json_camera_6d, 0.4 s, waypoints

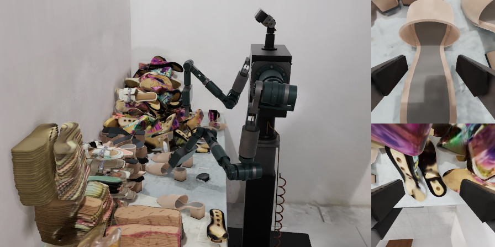R 13 -66 2330, 1 93 36, 12 -36 92, 80. L -61 230 1978, -45 68 58, 57 -29 77, 71. Camera 941, 0 -94 -34
{"right": {"position": [0.013, -0.066, 2.330], "rotation": [-0.992, -0.032, 0.121, 0.125, -0.359, 0.925], "gripper": 0.080}, "left": {"position": [-0.061, 0.230, 1.978], "rotation": [-0.690, -0.675, 0.261, 0.570, -0.285, 0.770], "gripper": 0.071}}

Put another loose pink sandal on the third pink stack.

{"right": {"position": [0.012, -0.068, 2.328], "rotation": [-0.992, -0.032, 0.121, 0.125, -0.360, 0.925], "gripper": 0.080}, "left": {"position": [-0.061, 0.240, 1.981], "rotation": [-0.691, -0.674, 0.261, 0.568, -0.283, 0.773], "gripper": 0.072}}
